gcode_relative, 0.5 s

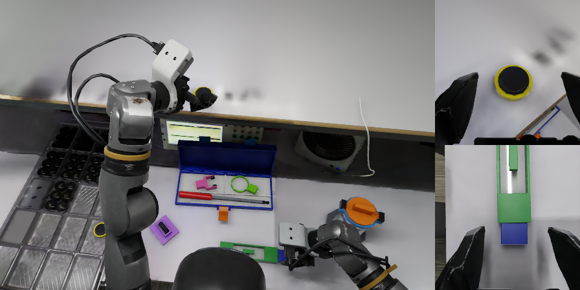R 212 -142 59, 1 49 -87, 100 -2 0, 55. L 401 85 400, 71 -53 -47, -59 -81 2, 71. Camera -23 10 820, 57 5 -82, 10 -99 1

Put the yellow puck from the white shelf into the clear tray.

T1 G91 G1 X0.0 Y0.0 Z0.0 A0.0 B0.0 C0.0 S55.9
T2 G91 G1 X-0.2 Y-0.4 Z-0.3 A0.3 B0.1 C-0.3 S71.8
